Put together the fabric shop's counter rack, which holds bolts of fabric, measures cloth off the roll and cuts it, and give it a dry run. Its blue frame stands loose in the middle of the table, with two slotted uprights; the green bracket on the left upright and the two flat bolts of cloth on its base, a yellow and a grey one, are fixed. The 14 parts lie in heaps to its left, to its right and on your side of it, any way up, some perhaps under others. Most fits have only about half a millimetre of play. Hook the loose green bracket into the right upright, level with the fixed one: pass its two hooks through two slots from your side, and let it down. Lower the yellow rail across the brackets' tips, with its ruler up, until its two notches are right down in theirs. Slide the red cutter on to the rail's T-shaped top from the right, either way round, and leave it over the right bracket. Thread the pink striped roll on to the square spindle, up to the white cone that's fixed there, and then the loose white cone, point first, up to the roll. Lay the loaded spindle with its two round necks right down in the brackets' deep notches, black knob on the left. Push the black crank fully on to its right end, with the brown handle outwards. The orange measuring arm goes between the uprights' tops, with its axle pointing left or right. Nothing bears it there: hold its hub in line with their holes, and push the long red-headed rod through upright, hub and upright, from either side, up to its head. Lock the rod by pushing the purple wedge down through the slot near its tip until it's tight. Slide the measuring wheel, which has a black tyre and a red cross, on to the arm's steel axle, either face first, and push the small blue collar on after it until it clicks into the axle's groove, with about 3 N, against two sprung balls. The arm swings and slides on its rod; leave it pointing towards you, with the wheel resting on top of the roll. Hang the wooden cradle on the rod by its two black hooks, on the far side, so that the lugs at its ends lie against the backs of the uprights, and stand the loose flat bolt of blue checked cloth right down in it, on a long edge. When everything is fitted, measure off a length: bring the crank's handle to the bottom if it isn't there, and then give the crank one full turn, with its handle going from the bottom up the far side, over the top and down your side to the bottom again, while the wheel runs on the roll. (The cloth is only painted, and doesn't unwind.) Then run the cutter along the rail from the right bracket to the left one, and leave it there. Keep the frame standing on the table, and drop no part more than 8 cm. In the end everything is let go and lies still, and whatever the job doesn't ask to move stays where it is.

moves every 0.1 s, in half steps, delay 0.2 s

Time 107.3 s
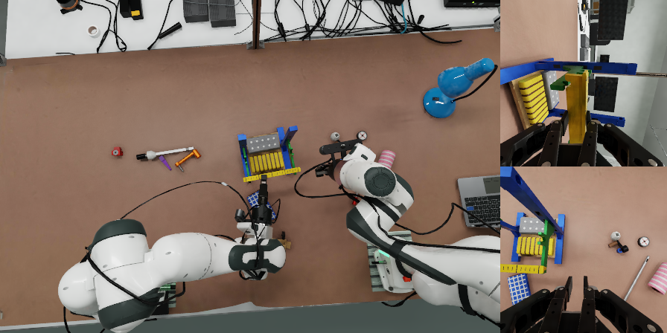C583 R569743282495597525598500521022e650631188 L515758275509519598499402519033e434651215

L508512504
L509512503
L509514503
L510514500
L509514499
L506514498
L506514501
L505516504
L507516503
L507518503
L507522503
L507526503
L507528503
L508532502
L508530502
